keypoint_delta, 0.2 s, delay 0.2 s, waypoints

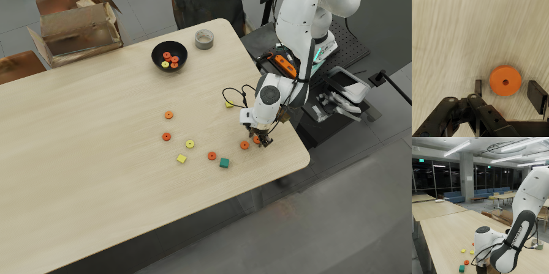R 220 1290 640, 0 100 0, 63 0 -78, 54. Camera 1303, 0 89 45, 100 0 0

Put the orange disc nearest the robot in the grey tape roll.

R501499502528500465473500534
